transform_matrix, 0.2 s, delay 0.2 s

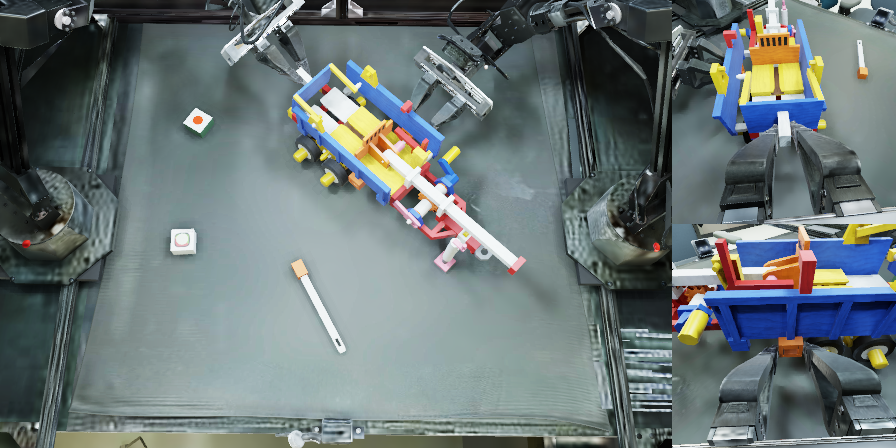R 165 -124 69, -68 67 -29, 70 72 1, 24. L 219 64 133, -61 -65 -45, -72 70 -3, 11. Camera -362 5 993, 35 0 -93, 1 -100 0
right matrix: -0.217 0.697 -0.684 0.165 0.196 0.717 0.669 -0.124 0.956 0.011 -0.292 0.069; gripper: 0.024
left matrix: -0.333 -0.716 -0.614 0.219 -0.309 0.698 -0.646 0.064 0.891 -0.025 -0.454 0.133; gripper: 0.011

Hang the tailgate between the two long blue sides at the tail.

right matrix: -0.215 0.699 -0.683 0.163 0.196 0.715 0.671 -0.119 0.957 0.010 -0.290 0.070; gripper: 0.000
left matrix: -0.332 -0.717 -0.613 0.219 -0.309 0.697 -0.647 0.064 0.891 -0.025 -0.453 0.133; gripper: 0.000
